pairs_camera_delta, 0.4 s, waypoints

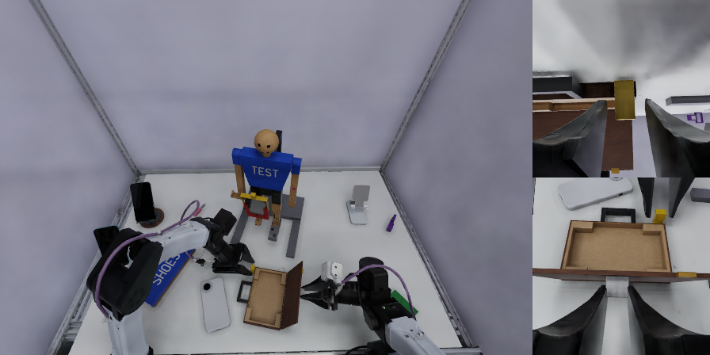R 110 326 700, -96 1 28, 19 -73 66, 20. L -61 300 828, 41 68 60, 18 -71 68, 34. Camera 836, 0 -69 -72

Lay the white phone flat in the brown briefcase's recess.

R: position x=+1 y=+5 z=+2 rotation rx=-2.1 ry=+0.6 rz=+0.0 grip=-7 | L: position x=-22 y=-22 z=-26 rotation rx=+0.0 ry=+0.5 rz=-0.1 grip=+39
